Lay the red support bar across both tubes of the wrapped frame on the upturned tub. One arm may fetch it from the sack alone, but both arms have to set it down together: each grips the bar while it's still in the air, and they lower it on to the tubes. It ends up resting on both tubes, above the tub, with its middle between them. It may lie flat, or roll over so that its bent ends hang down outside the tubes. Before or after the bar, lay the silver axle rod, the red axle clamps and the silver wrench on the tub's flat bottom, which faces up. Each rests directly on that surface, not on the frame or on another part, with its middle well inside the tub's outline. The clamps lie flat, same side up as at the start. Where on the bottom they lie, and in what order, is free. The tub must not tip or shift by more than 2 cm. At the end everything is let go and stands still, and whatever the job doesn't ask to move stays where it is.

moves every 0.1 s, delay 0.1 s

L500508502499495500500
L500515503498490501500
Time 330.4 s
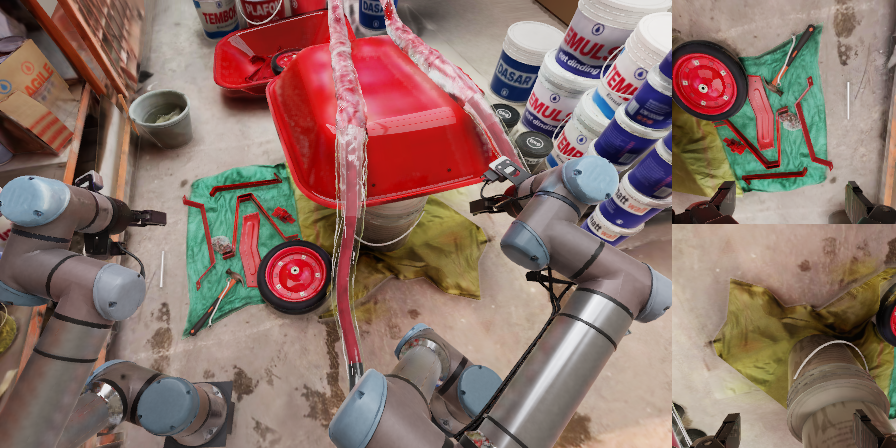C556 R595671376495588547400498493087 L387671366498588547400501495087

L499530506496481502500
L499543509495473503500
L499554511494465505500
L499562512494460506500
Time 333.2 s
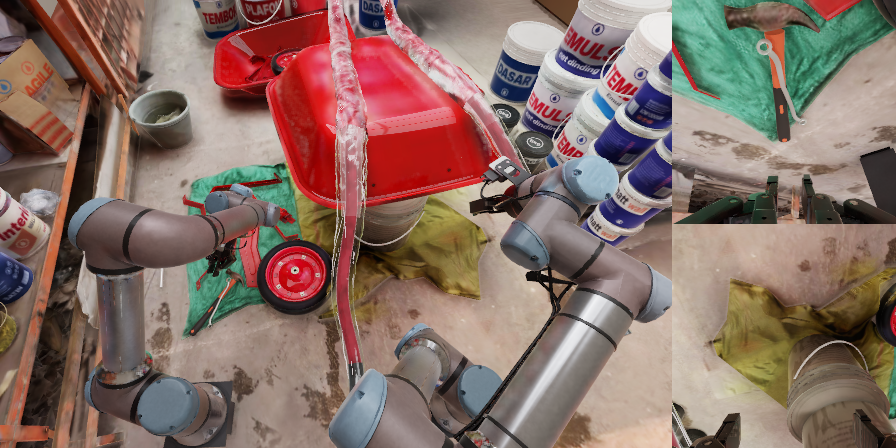C556 R595671376495588547400498493087 L391780382467562429588494453022

L503534505500478508500
L502521503500487505500
L501512502500493503500
L500506501500497501500
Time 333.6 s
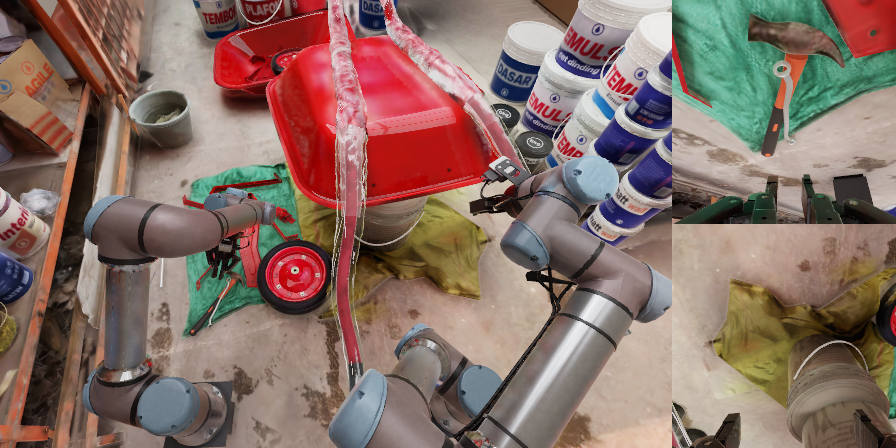C556 R595671376495588547400498493087 L392788383475560424595499469022

L500503501
L500502501
hold
hold
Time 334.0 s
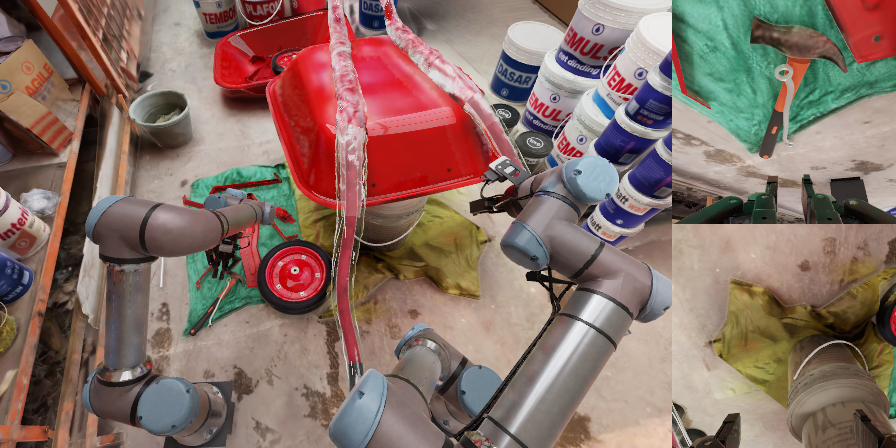C556 R595671376495588547400498493087 L392789383476560424595500470022

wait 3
L500509500
L500519500
L501537500
L501551500
L501558500
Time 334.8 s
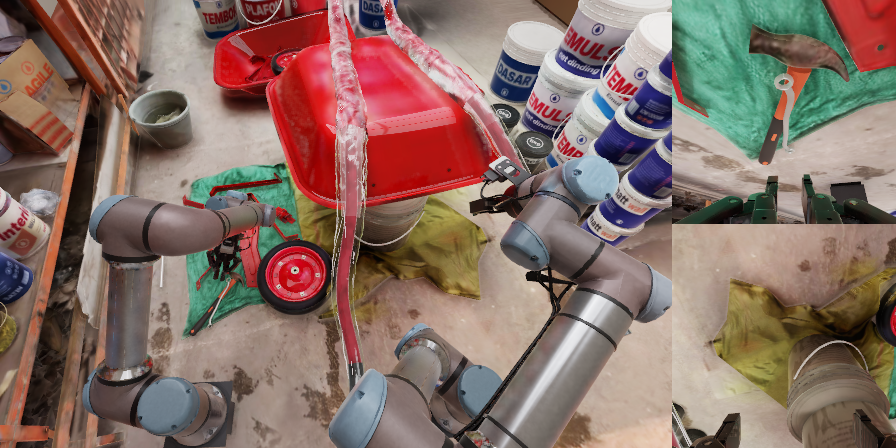C556 R595671376495588547400498493087 L392793383476560424595500470022

L501560500
L501550500
L501540500
L501531500
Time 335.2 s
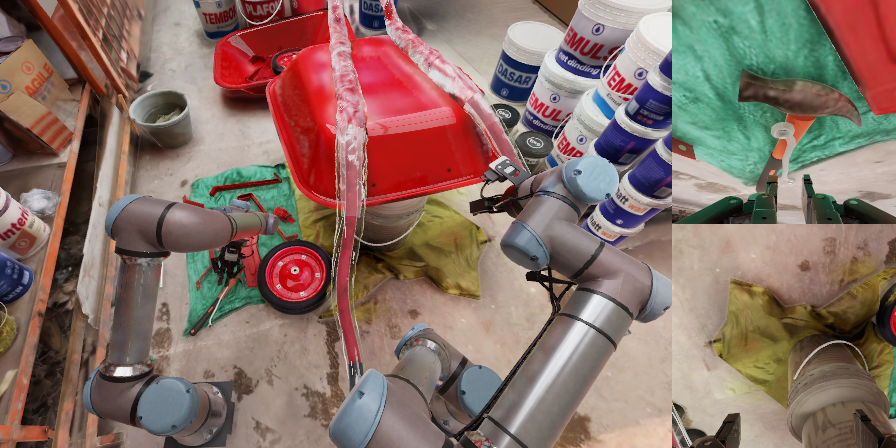C556 R595671376495588547400498493087 L392808383476560424595500470022

L501524500
L501516500
L501510500
L501506500500499500478
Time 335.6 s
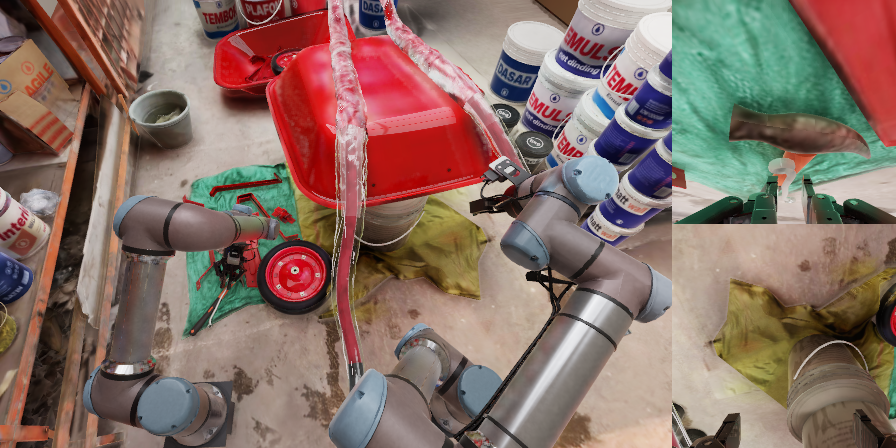C556 R595671376495588547400498493087 L392813383476560424595500470022

L500503500500499500478
L500501500500499500478
hold
L500496500500500500486
